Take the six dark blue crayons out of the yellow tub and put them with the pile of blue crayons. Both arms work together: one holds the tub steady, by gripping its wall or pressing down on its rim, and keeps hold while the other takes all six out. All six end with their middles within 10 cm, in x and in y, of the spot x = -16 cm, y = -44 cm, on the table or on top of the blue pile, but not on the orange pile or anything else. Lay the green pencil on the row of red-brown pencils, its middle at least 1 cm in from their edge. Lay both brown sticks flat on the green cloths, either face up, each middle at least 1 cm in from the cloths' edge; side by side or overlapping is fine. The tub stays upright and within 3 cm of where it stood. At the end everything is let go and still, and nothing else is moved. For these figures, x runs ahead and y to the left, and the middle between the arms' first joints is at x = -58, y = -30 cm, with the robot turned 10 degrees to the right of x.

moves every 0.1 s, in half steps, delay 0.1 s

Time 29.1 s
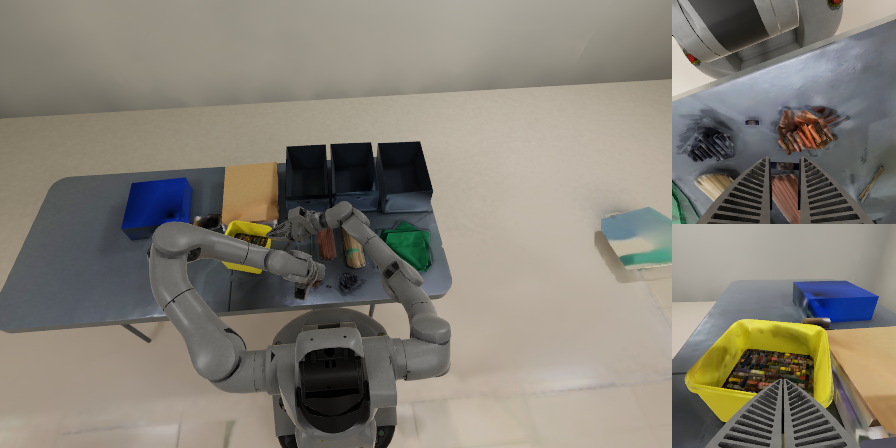C556 R432800440411545502502499600000e544756361 L482811402509592538403499526029e410677361

L550546504502502500500
L545558510
L536548507
L518536500
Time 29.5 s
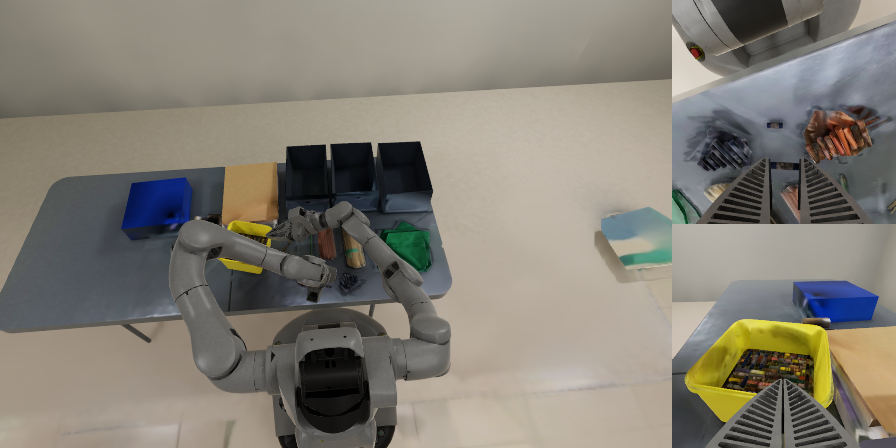C556 R432800440411545502502499600000e544756361 L491819404509592539403499526029e419685367

L508534499
L504532496
L504526496
L504520498
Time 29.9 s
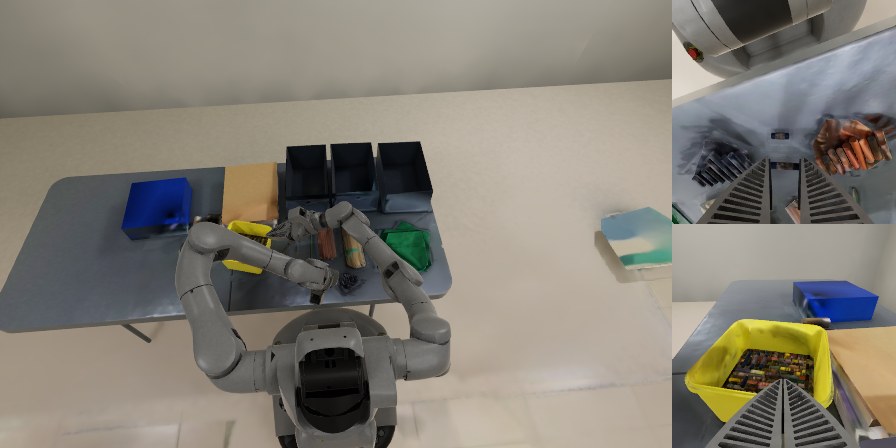C556 R432800440411545502502499600000e544756361 L493825404510592539404499526029e422689369

L502516498
L502510498502502498514
L504504498502502498510
L504502496500502500505
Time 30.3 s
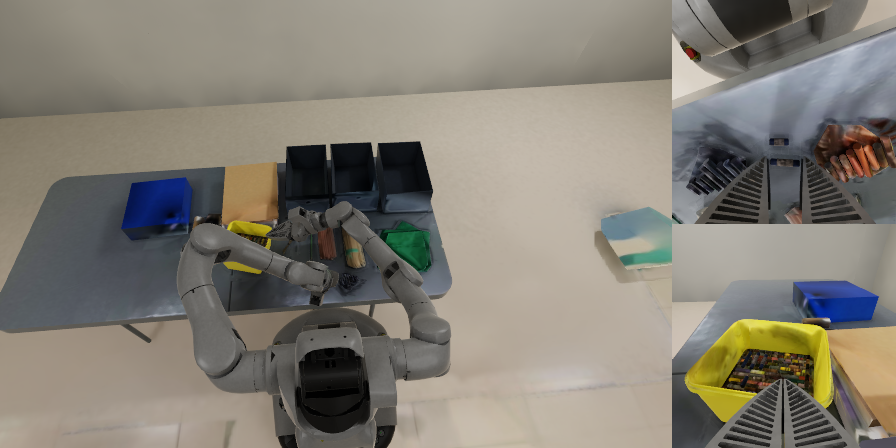C556 R432800440411545502502499600000e544756361 L493828404510591540404499527036e423691370

L504502496
L502502496
hold
L497472492
L493440489
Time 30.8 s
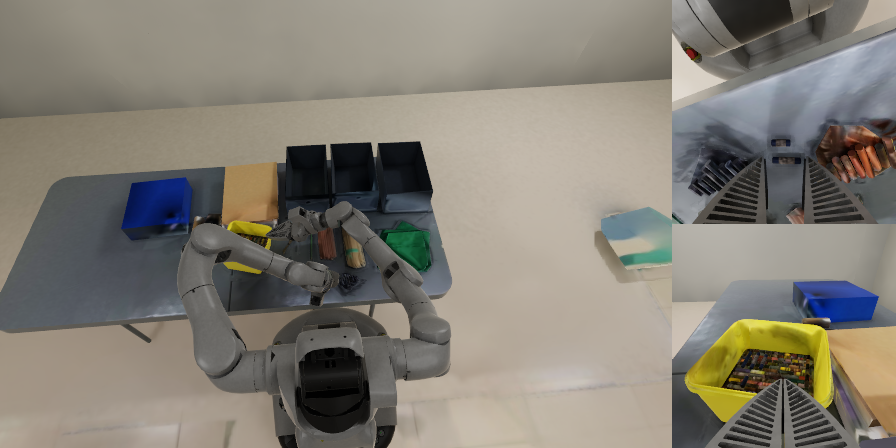C556 R432800440411545502502499600000e544756361 L493827404510591539404499527039e422690369

L467424491498498500500
L442422493
L432438498498498500500
L434456500496498500500
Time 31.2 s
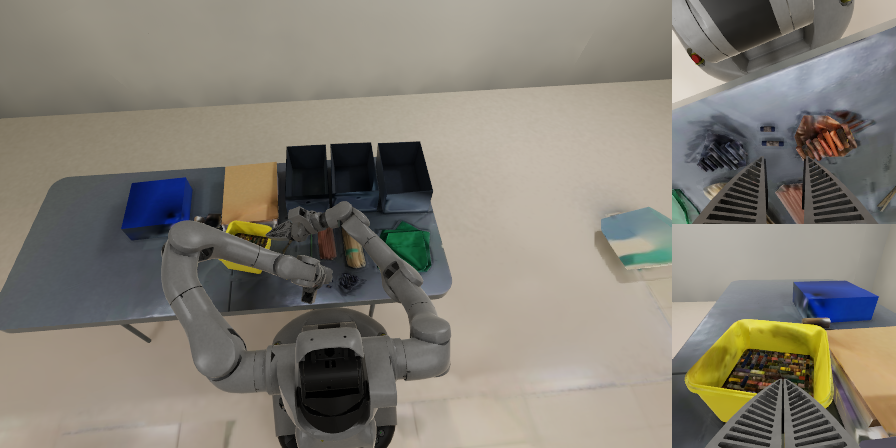C556 R432800440411545502502499600000e544756361 L485814401510592538404499527039e413680364

L440466501
L440466501498496502489e440482455
L436464501498496502489e438486449
L438468501
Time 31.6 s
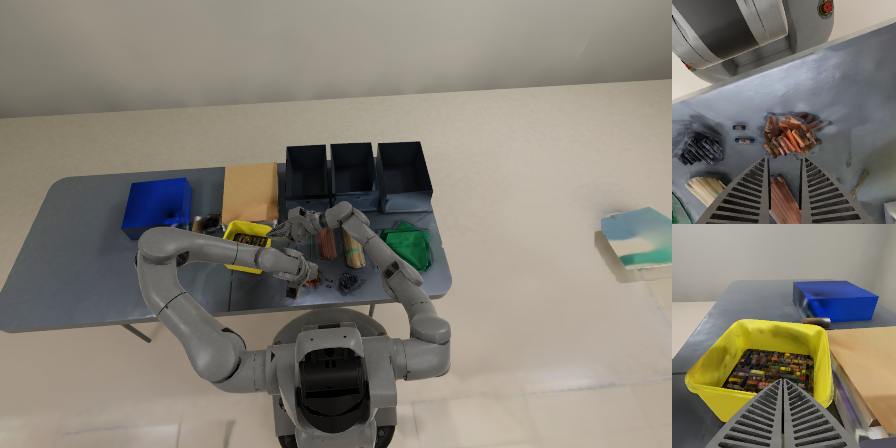C556 R432800440411545502502499600000e544756361 L473807400509593536403499526030e401674355

L439470505496498500500
L437468509494498499500
L437470511
L437472515496496502500
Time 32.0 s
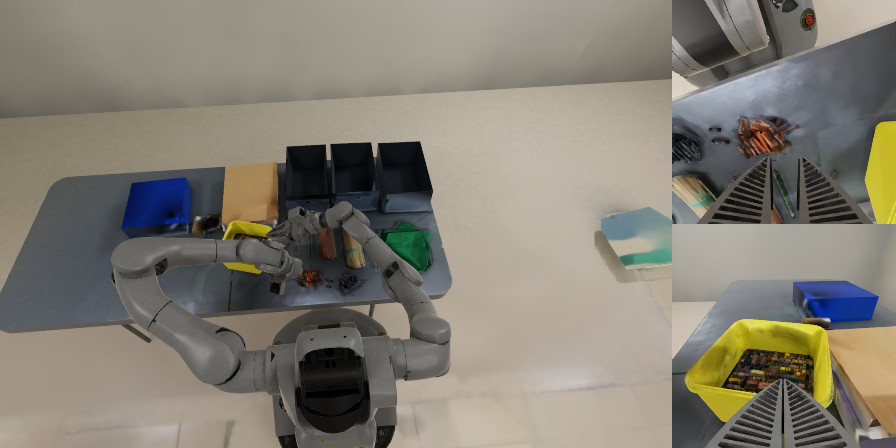C556 R432800440411545502502499600000e544756361 L461803400508594532403500525027e392671346

L434474520494498501500
L438478521492498501500
L438482525492496501500e485502483
L436486527490496503500e491504491
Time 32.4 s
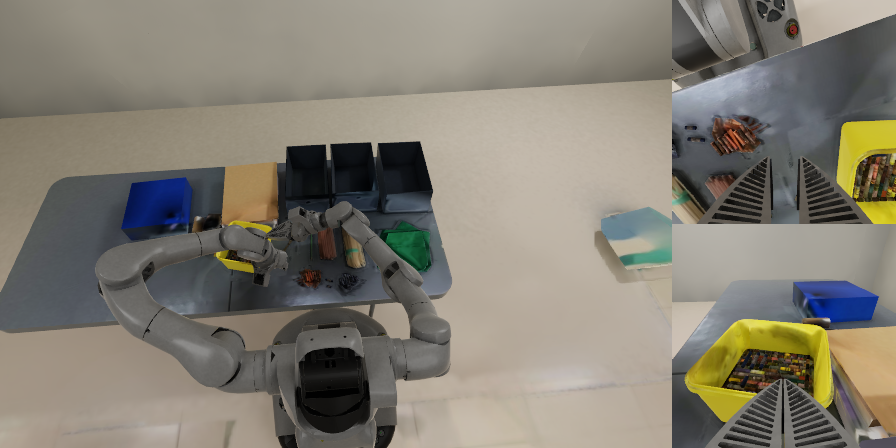C556 R432800440411545502502499600000e544756361 L447798404506596528403499523027e388669339

L438494521488496501500
L442496525488498501500
L441496533488498503500
L445498533488498503500
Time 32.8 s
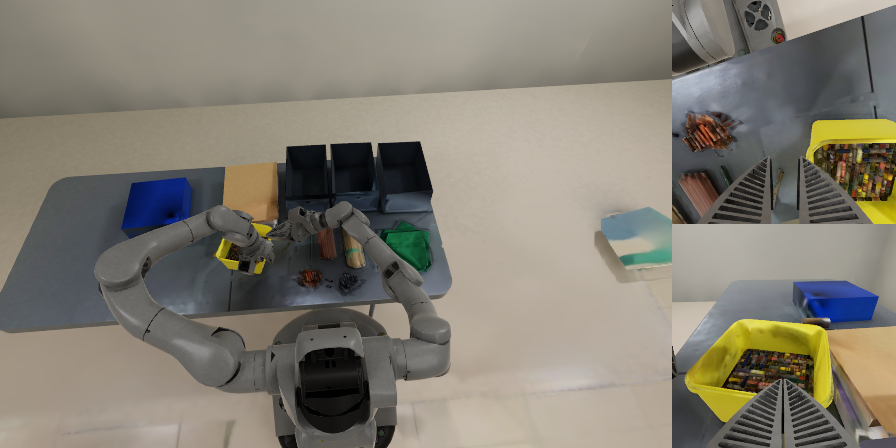C556 R432800440411545502502499600000e544756361 L434796410504598520402500521027e388669339

L445500533488498503500
L441500537488498505500
L443502533488498505500
L451522530488500503500
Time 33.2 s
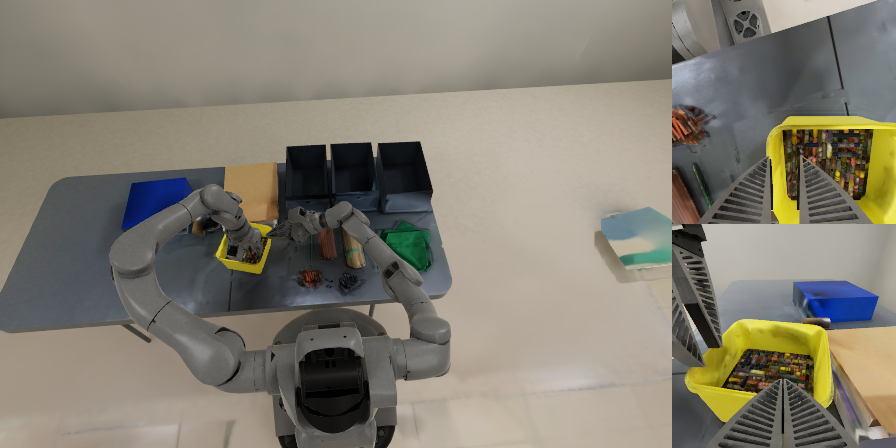C556 R432800440411545502502499600000e544756361 L423795417502599512402500520027e394669346

L456540526490500503500
L462544517490498503500
L483542509494498501500
L496538502
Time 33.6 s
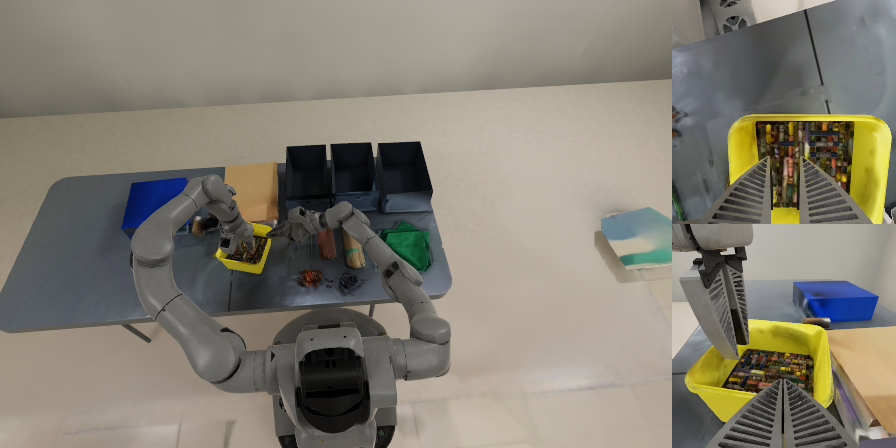C556 R432800440411545502502499600000e544756361 L415801422501600505402500519027e400674354

L500532502
L500526504
L502522504e513500509
L502516504e515496507
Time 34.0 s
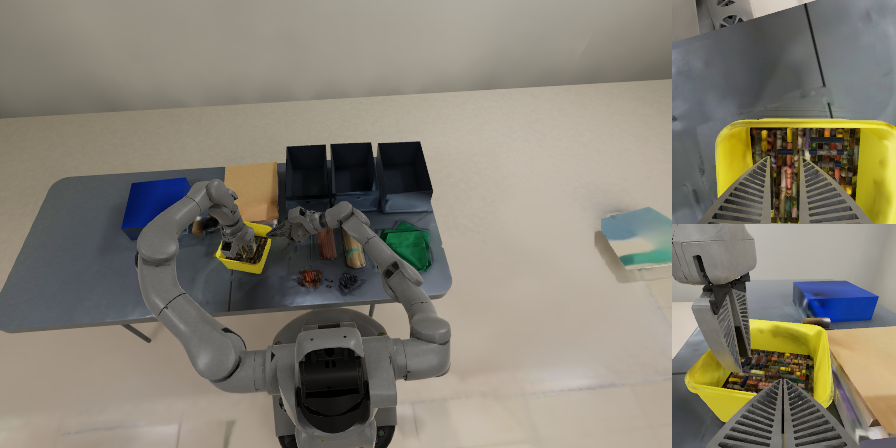C556 R432800440411545502502499600000e544756361 L414808422500600504402500519027e401677356

L505504510
L501506506
L500510504
L500514502
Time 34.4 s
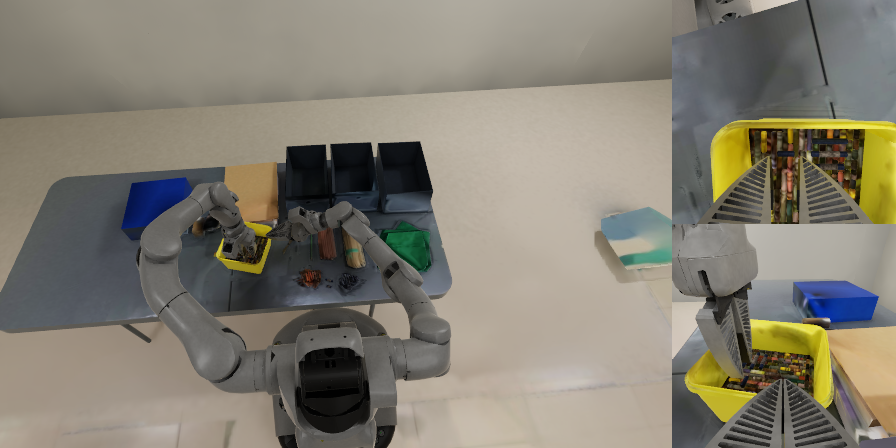C556 R432800440411545502502499600000e544756361 L414810423501600505402500519027e403677357

L500512502
L500506502
Le508494503
Le508494503
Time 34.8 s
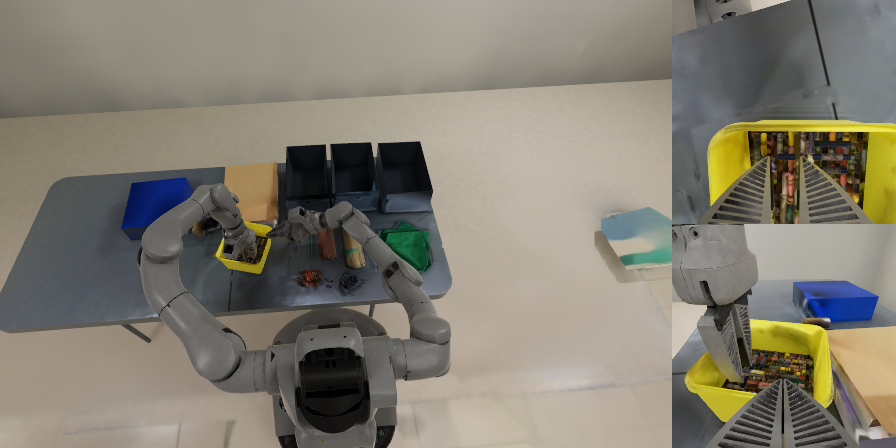C556 R432800440411545502502499600000e544756361 L414812422500600504402500519027e403678357

L505494508
L504498502
hold
hold
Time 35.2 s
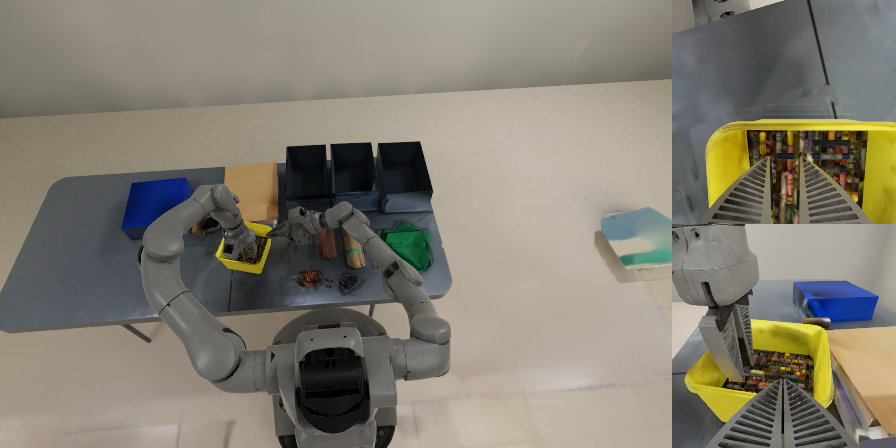C556 R432800440411545502502499600000e544756361 L414812423500600505402499519027e404677358

hold
hold
L500510500
L500518500
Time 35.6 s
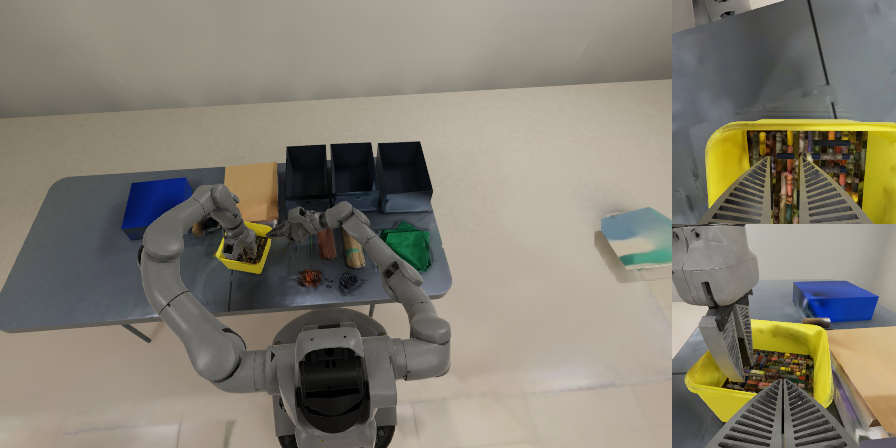C556 R432800440411545502502499600000e544756361 L415812423501600505402500519027e404677358

L496520498
L492518497
L494516499
L494516499
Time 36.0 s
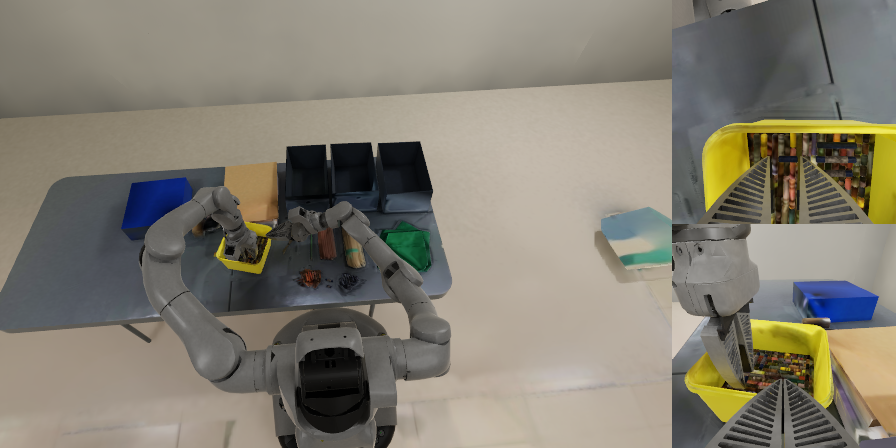C556 R432800440411545502502499600000e544756361 L415815423501600505402500519027e404678358

L494514499
L494514499
L494514499
L494510498
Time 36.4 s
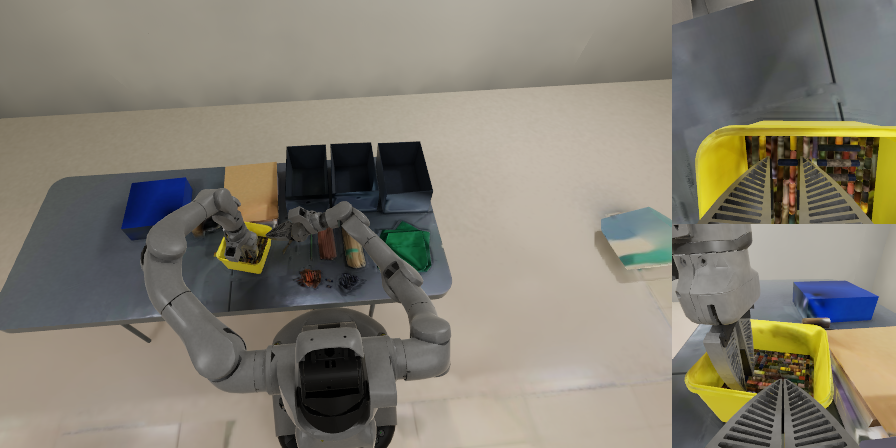C556 R432800440411545502502499600000e544756361 L415817423501600505402500518027e404680359

L494506498
L494504498
L494504498
L494504498
L496502498
hold
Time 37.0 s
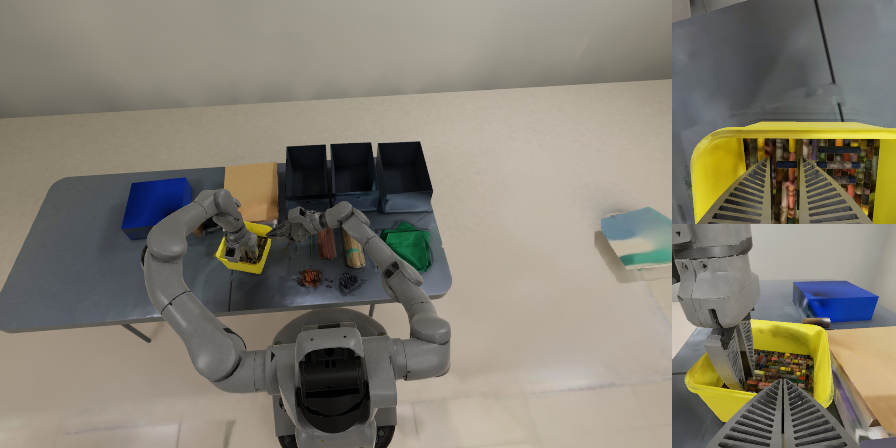C556 R432800440411545502502499600000e544756361 L415818423501600505402500519027e404680359

hold
hold
L498500500500502500486
L498502500500502500486
L502500498500500500494
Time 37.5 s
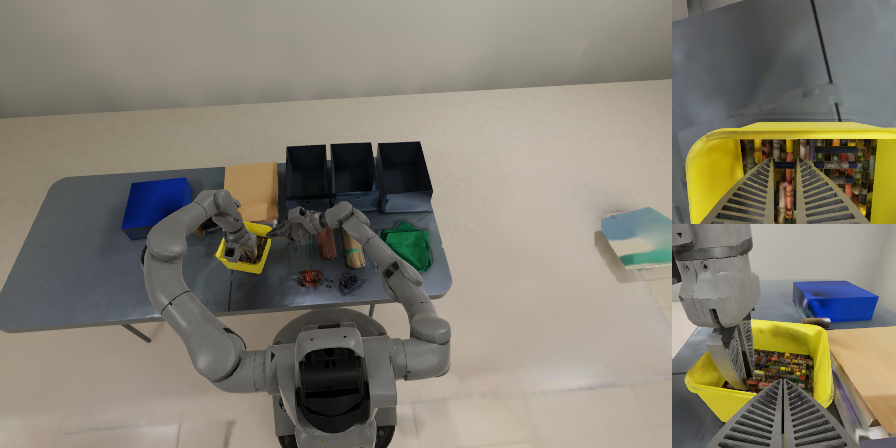C556 R432800440411545502502499600000e544756361 L414818423500600505402499519020e404680359

L502498500500500500495
L502484500500500498495
L502472500500500498505
L504444500
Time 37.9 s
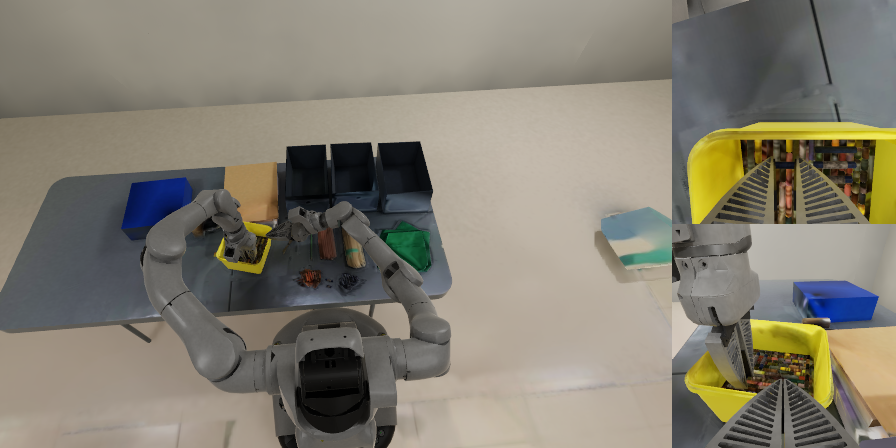C556 R432800440411545502502499600000e544756361 L414817423500600505402499519019e404679358

L504422502
L501408506
L501402508
L501438508e513464491
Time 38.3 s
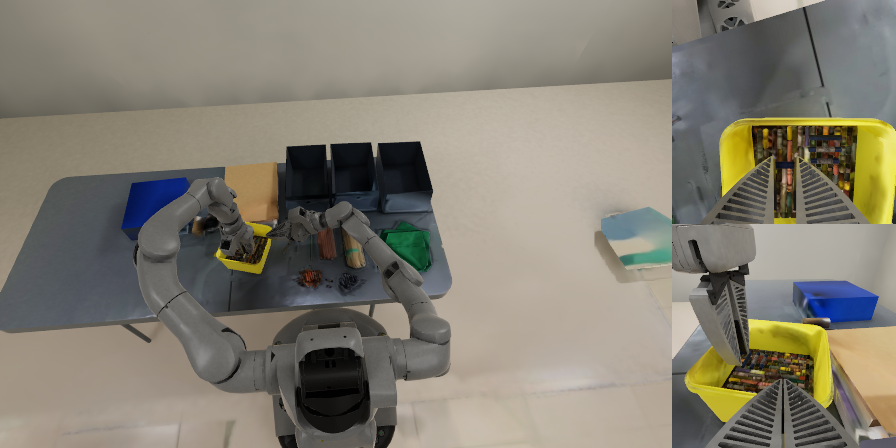C556 R432800440411545502502499600000e544756361 L414802422501600504402500519019e403672356

L501476506e512482499
L505490506
L508494505
L506496502
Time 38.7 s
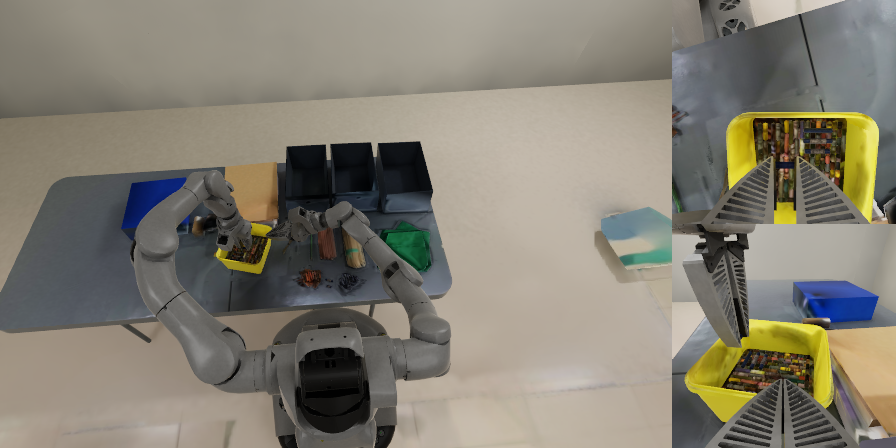C556 R432800440411545502502499600000e544756361 L414797423500600505402499519019e405668355

L506496502
L504498502
hold
hold
